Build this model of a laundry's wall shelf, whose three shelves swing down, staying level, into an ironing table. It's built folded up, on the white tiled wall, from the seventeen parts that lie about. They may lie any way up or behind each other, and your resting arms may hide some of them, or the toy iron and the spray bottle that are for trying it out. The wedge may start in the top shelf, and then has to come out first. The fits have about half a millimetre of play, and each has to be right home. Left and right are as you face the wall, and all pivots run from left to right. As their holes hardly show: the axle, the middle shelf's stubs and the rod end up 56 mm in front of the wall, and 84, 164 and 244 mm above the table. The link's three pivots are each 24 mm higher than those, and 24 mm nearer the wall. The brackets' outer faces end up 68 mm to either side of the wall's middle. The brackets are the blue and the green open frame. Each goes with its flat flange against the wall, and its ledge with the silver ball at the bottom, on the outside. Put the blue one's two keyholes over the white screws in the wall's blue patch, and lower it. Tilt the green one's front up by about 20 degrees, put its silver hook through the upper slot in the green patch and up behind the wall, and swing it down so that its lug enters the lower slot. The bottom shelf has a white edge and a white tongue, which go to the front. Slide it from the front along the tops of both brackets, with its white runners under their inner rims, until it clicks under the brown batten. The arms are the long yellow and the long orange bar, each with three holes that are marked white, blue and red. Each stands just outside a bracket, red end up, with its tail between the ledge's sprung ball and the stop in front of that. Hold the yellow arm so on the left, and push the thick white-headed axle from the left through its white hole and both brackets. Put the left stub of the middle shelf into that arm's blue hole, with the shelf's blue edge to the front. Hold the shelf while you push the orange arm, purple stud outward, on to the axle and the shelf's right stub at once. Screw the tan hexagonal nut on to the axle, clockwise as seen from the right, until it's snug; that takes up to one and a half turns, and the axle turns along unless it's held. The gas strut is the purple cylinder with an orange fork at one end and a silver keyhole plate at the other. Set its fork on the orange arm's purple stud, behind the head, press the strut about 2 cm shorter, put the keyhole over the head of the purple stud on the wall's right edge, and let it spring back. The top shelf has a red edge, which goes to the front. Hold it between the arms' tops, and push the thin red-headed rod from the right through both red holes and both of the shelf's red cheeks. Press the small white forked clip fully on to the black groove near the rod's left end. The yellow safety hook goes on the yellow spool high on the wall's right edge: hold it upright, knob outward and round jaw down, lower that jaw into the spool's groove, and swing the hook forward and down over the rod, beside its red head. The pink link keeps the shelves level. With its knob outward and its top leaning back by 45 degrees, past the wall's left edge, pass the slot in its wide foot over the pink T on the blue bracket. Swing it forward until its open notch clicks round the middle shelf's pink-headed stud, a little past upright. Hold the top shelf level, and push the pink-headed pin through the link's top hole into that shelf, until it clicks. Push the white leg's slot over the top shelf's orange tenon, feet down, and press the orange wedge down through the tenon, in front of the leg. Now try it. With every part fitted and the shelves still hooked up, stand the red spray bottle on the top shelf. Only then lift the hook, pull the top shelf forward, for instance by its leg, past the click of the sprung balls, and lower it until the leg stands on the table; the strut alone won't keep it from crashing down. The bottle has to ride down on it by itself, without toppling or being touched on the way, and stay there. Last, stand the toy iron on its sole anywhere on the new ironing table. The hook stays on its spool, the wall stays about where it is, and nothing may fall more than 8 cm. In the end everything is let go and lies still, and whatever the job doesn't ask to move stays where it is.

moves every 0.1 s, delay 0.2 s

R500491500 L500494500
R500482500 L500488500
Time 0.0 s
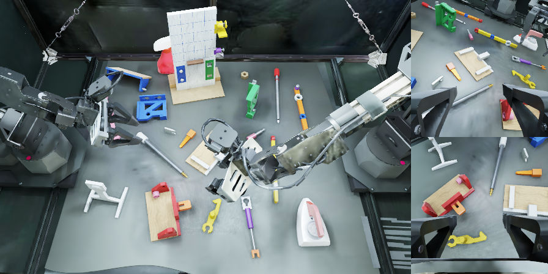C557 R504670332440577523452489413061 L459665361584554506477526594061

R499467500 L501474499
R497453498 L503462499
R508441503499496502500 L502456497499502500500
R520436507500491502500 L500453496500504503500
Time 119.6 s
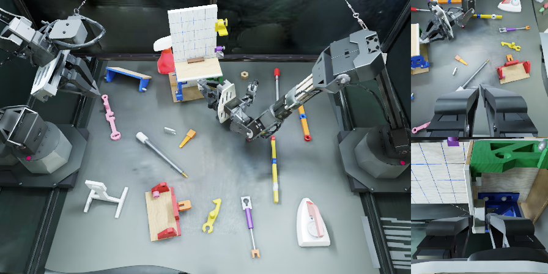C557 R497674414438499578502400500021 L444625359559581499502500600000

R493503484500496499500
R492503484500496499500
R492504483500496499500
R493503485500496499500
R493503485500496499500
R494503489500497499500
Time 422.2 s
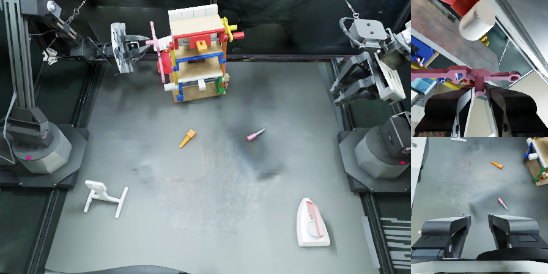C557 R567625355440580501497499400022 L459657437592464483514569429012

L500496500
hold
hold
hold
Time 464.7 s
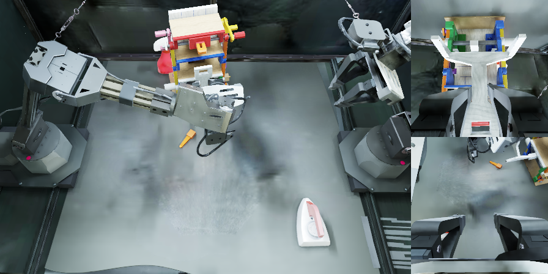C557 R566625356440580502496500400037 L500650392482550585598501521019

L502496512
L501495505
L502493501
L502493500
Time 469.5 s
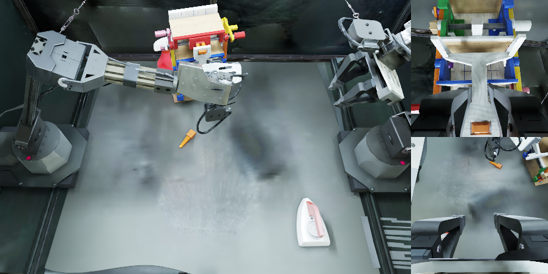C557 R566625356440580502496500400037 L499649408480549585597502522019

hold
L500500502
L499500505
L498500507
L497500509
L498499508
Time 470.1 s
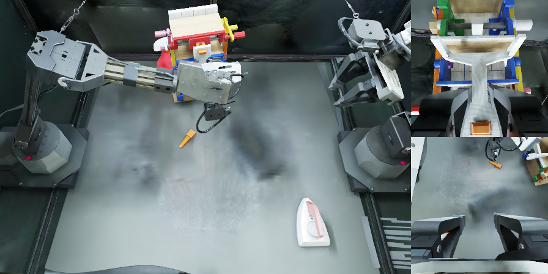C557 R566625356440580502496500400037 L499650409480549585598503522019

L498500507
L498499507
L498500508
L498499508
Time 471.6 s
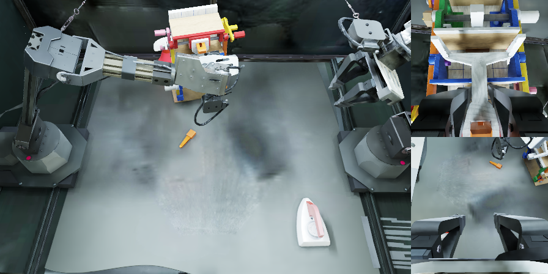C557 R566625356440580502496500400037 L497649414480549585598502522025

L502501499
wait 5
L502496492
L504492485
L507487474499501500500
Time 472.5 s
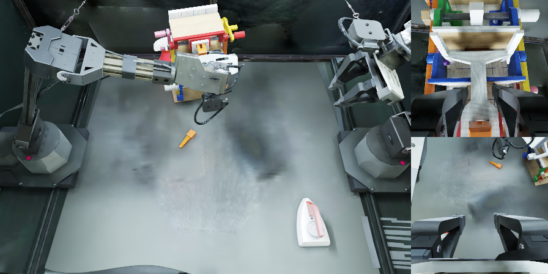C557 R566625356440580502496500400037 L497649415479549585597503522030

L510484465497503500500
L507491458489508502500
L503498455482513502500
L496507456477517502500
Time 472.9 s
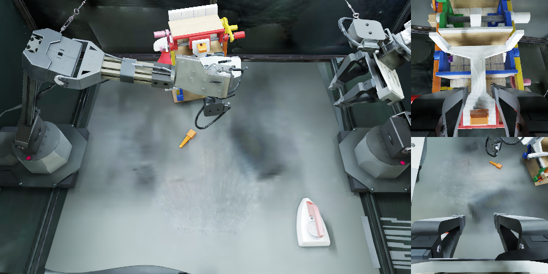C557 R566625356440580502496500400037 L498645407480551584598505520030

L489518459474520503500
L484530463473521504500
L482537465472520503500
L482544467472520504500
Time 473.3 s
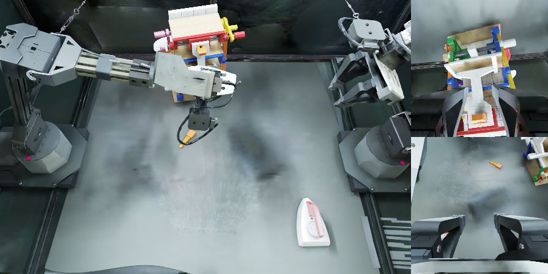C557 R566625356440580502496500400037 L497649392494571570599512497030

L480547470472519504500
L480552476472518504500
L480555479472518504500
L484553484475515504500
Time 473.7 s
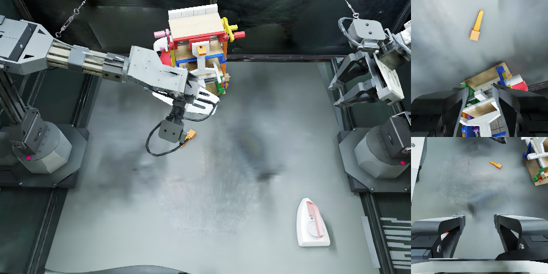C557 R566625356440580502496500400037 L491663381504590543593512466030

L486549487479512504500
L491542491484508503500
L493539494487506503500
L495534496492502503500
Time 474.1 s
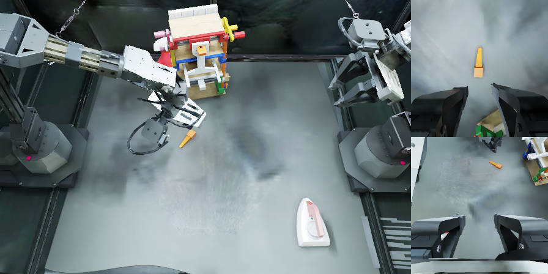C557 R566625356440580502496500400037 L486679376506598516583504445030

L496530498495500503500
L496521498497499503500
L496514499498499502500
L496510499498499502500
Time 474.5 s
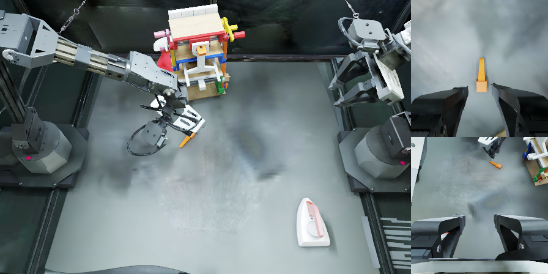C557 R566625356440580502496500400037 L486687375506599508581500441030

L496509498498499502500
L495509499498498503500
L495509499499498503500
L496507499
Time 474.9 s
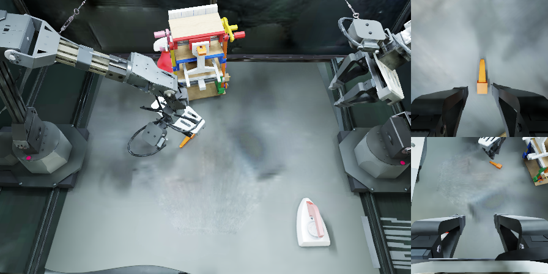C557 R566625356440580502496500400037 L486688375506600508581500441030

L498504499
L499502499
hold
hold
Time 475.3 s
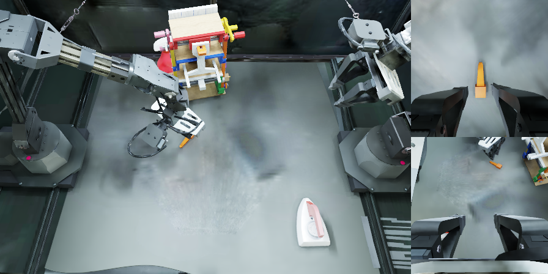C557 R566625356440580502496500400037 L485690375504600507581501442030

hold
hold
hold
hold
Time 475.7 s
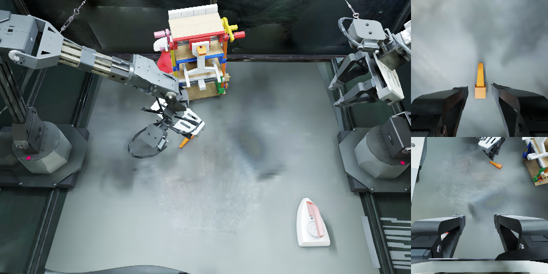C557 R566625356440580502496500400037 L485690375504600507582501442030

hold
L501509501499499499500
L501516501499497499500
L501516502499497500500
L500514503
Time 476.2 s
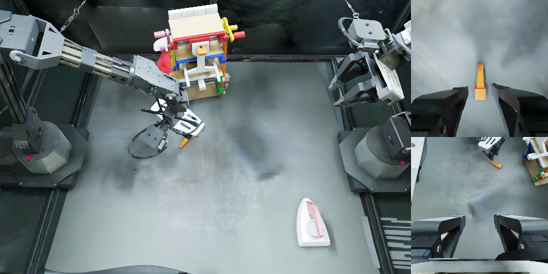C557 R566625356440580502496500400037 L485692375504600507582500443030

L500513502
L500512502
L500510502
L500509502
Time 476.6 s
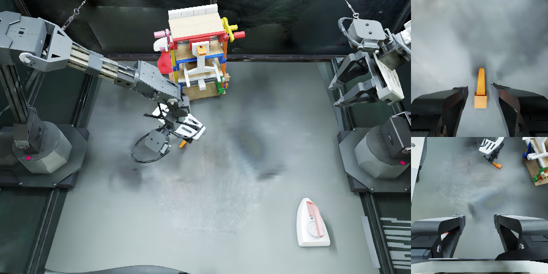C557 R566625356440580502496500400037 L485697375504600506583500444030

L500508502
L500509503
L500507503
L499504502
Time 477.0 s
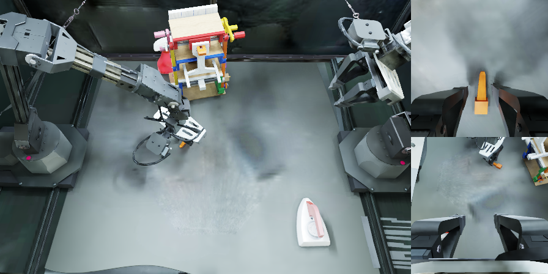C557 R566625356440580502496500400037 L485700375504600506583500444030

L499502502
hold
hold
hold
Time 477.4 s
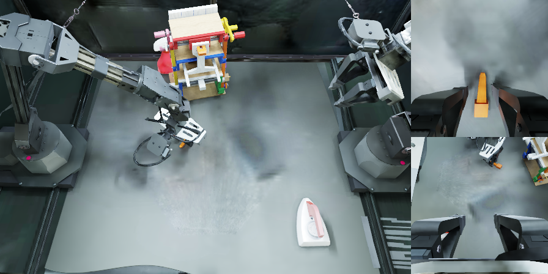C557 R566625356440580502496500400037 L485701375504600506583500444030

hold
L500500500500500500470
L500500500500500500470
L500500500500500500483
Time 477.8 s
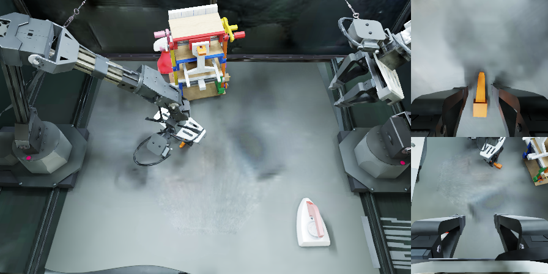C557 R566625356440580502496500400037 L485701376504600506583500445023

L500500500500500500490
L500500500500500500490
L500500500500500500490
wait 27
R492502503496503500493 L500491500
R484505506491507501493 L500483500
R476506511485514502495 L502469500501501498490
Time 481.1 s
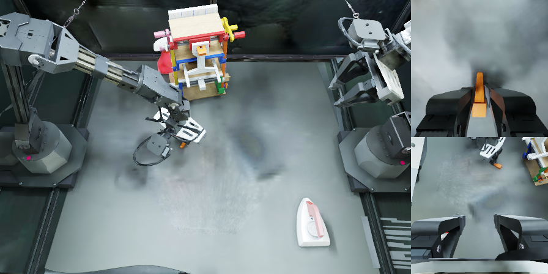C557 R566625355440580501497499400036 L485701376503600506583500445011

R472508513481518502500 L506456500501502494490
R472508512477520502500 L518444495503505487490
R472508512475522502500 L526437491504508481490
R474507512474524503500 L538435485505511476490
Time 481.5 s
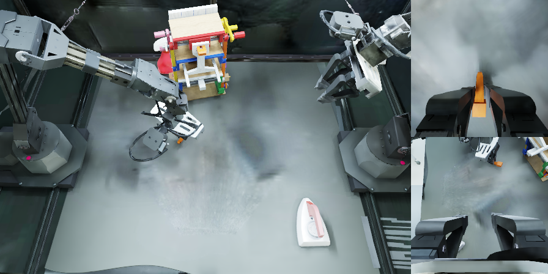C557 R558627359438578497481481404030 L484693376505600506583500444011

R475506511474524503500 L546435480506512474490
R476506511474523503500 L551439477506513473490
R476507511474523503500 L552441476506513474490
R476508511474524504500 L547448478505511477490
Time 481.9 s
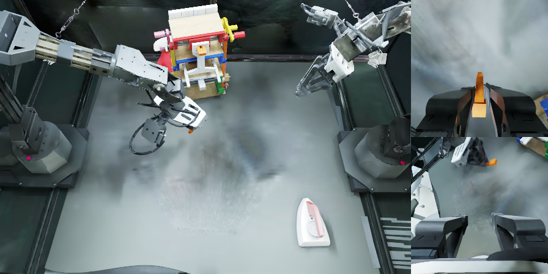C557 R550629363434575492459456420030 L493677373526596510576486437011

R476509509474523504500 L542452480504509481490
R475510508475522504500 L534459483503507485490
R474512507475522503500 L528463485503505488490
R475514505479519502500 L522470488502504491490
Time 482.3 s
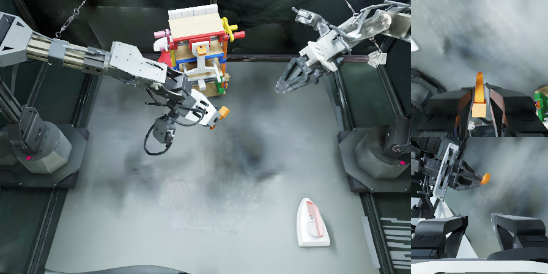C557 R540632367427567489442430458030 L509660366552585510562471427011

R476514503483516502500 L519474489501504493490
R481514498491508502500 L514482492500502495490
R484512496496503502500 L509487493500502496490
R492507497 L506492494500502497490
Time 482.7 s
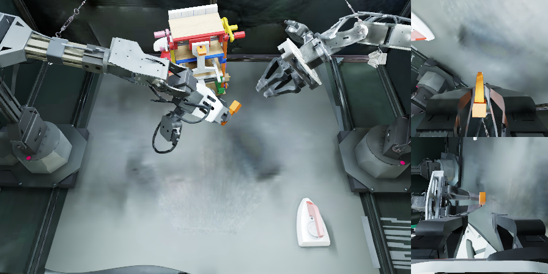C557 R531637369423563491438422490030 L515653363559580510556468424011

R497503498 L505492494
R501501498 L505492494
R501501498 L504492494
R502500498 L504493495
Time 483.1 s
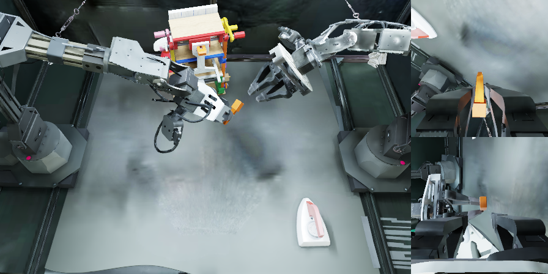C557 R528639369422562491439421494030 L516652363560580509556467424011

R502500498 L503495497
R502499498 L502497499
R501498499
R501498499
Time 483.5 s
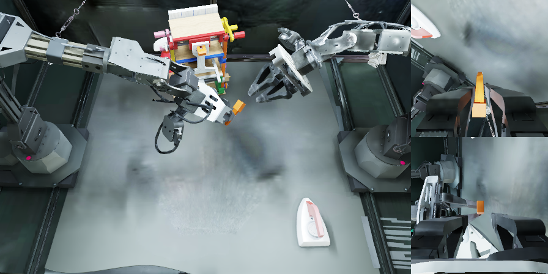C557 R528640369422562490438422494030 L517651362561579509554466423011

hold
hold
hold
hold
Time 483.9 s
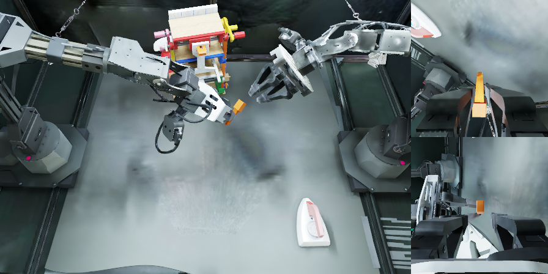C557 R528640368422562490439421493030 L517650362561578509554466423011

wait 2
R493505499501502499500
R488510499501503498500
R487511498
R488510499
R488507500
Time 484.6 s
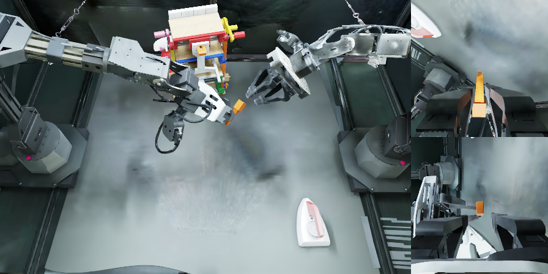C557 R526641368422563492438422494030 L517650362561578509554466423011

R488506500
R489504500
R490503500
R490502501
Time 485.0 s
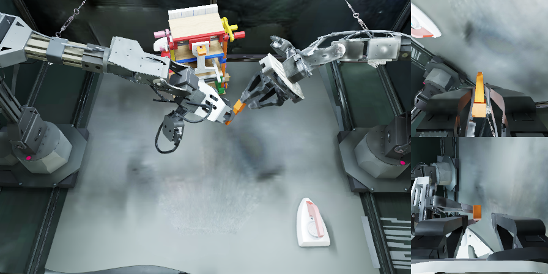C557 R523645367423563493437423494030 L517650362561578509554466423011

R490502500
R491501500
R494500500
R495498500
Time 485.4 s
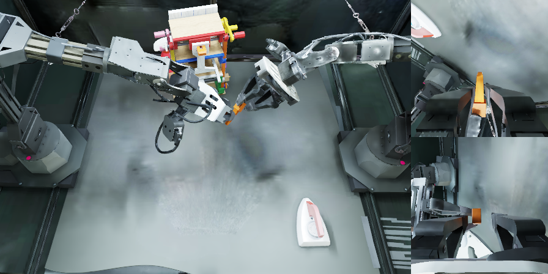C557 R521647367423564493437423494030 L517650362561578509554466423011

R496498501
R496498501
R497497501
R498498501
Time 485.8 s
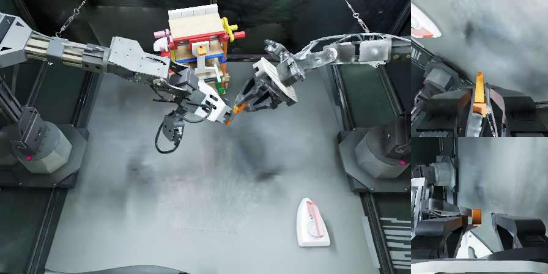C557 R521647367423563493437423494030 L517650362561578509554466423011

R498498501
hold
hold
hold
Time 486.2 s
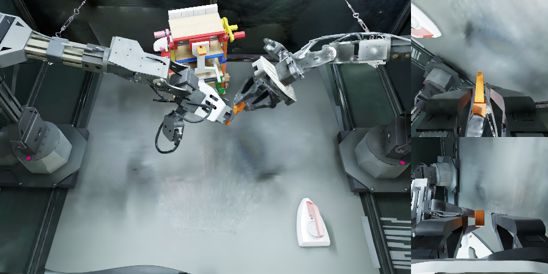C557 R520646368423563493437422494030 L517650362561578509554466423011

hold
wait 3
R500500500501500500470
R500500499501500500470
R500500500500501500484
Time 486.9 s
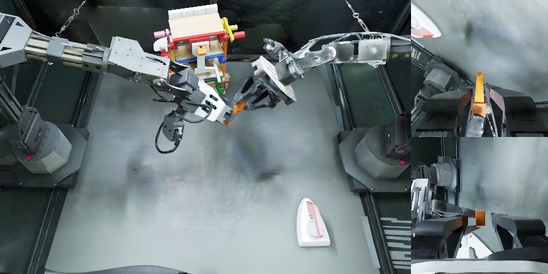C557 R520646368423563493437422494023 L517650362561578509554466423011

R500499499499501501490
R500499499499500501490
R500500499499500500490
hold
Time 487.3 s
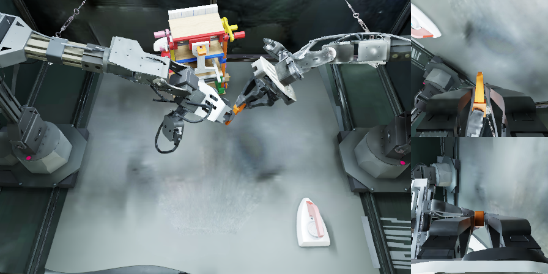C557 R520647368423563493437423493011 L517650362561579508554466423011

L500501499501500500517
L500501500501500500517
L500501500500499500513
hold
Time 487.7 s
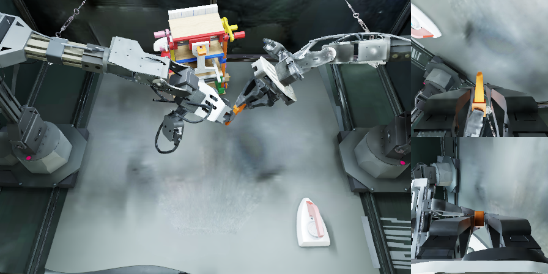C557 R520647368423563493437422494011 L517650362562578509554466423019

hold
hold
hold
hold
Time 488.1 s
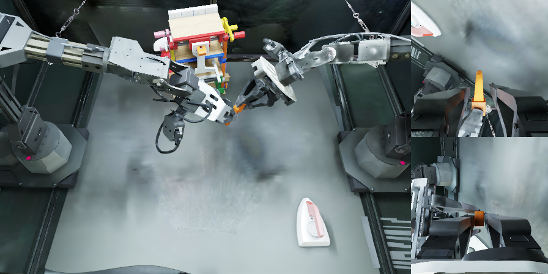C557 R520647367423563493437422494011 L517650362562578509554466423026

hold
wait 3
L494492499
L488485498
L480473498
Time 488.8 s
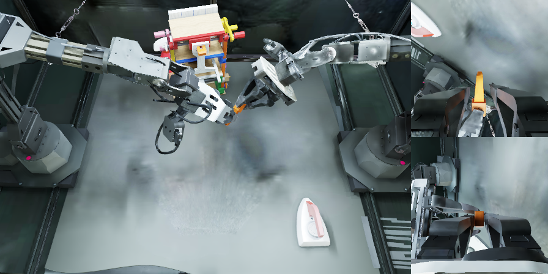C557 R520647367423563493437423494011 L517650362561579509555466423026

L473465497498499499500
R497494506502501498490 L469468501489494496500
R493488511504502496490 L468475505481489494500
R488478518509502494490 L465482514474484492500
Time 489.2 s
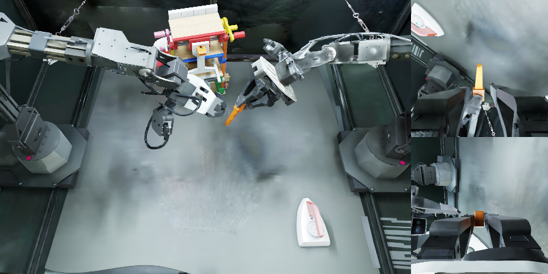C557 R520646368423564493437423494011 L511642361562578508555464425026

R486474522512502491490 L463486522470481491500
R483464528516503487490 L462490526468480491500
R479455531520503484490 L462493528468480491500
R478452533523504482490 L462496529468481491500
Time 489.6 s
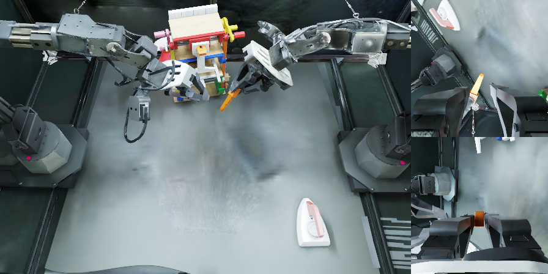C557 R516638375429570502430430491011 L499635364568573496562439451026

R479452534523505480490 L463498530468480491500
R481454532523505481490 L464500531467480491500
R483458531522505482490 L465502530467480491500
R485465529521506483490 L466503531466480491500
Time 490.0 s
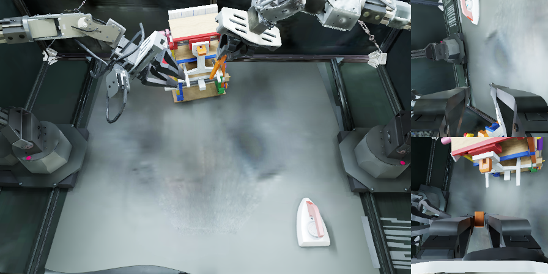C557 R508622387448582524415452479011 L486632375577562487561422492026

R486469527520505483490 L467504531466481491500
R488479526519505483490 L468504531466481491500
R490487525519506484490 L469505531467481490500
R494501521516505488490 L471504531467481490500
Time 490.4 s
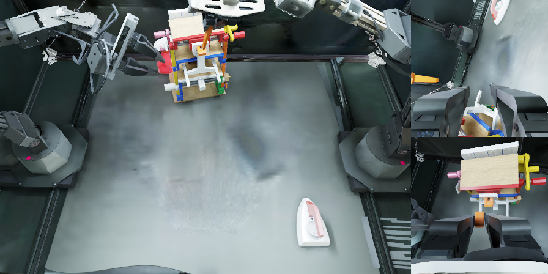C557 R502611397469583547406478476011 L474632386587548485550421537026

R497511516512504491490 L473505532467481490500
R499513512508502495490 L475505532466481490500
R499514509504501498490 L477506532466481490500
R501508505 L480506531467481490500
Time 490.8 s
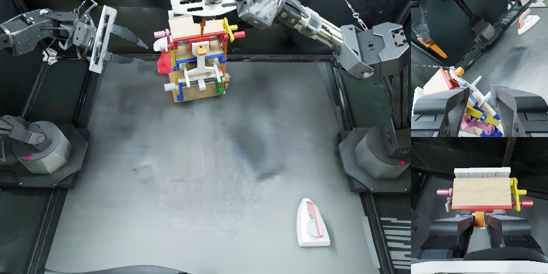C557 R499613405484577561402497478011 L464632398594533490529438573026

R504499503 L483506532467481490500
R505492502 L489507530468481490500
R506490501 L494507528468481490500
R506489501 L504506522473484491500
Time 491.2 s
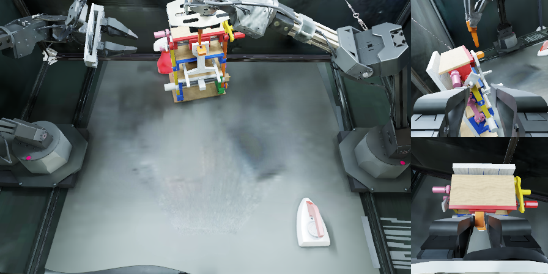C557 R497619406486577562403500478011 L458633409598521502504471595026

R506489501 L512505518477486493500
R506490501 L518505511486492496500
R504493501 L520505506493497498500
R502496501 L513503505
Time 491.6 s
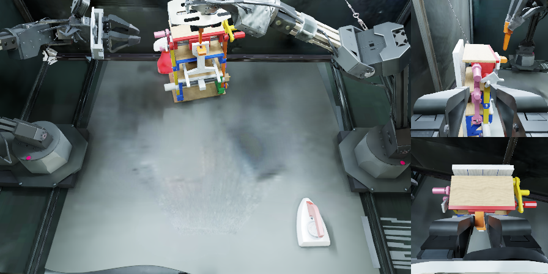C557 R498617406485576563402499478011 L460634417598515515484501599026

L506500504
L502500504
L501499503
L501500503
